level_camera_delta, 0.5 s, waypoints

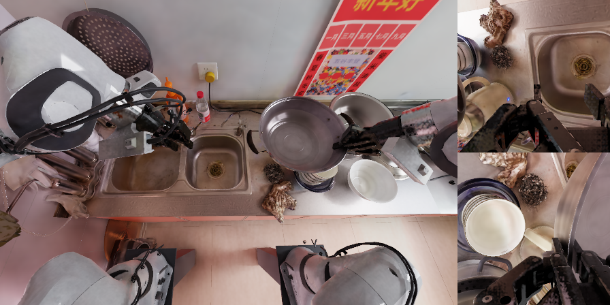R 356 487 244, -40 90 16, -82 -44 37, 14. L -126 451 226, 44 90 -4, -90 44 5, 51. Camera 825, 2 91 42, 100 -2 0

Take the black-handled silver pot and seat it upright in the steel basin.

R567497520500513500486 L494491499500500500499
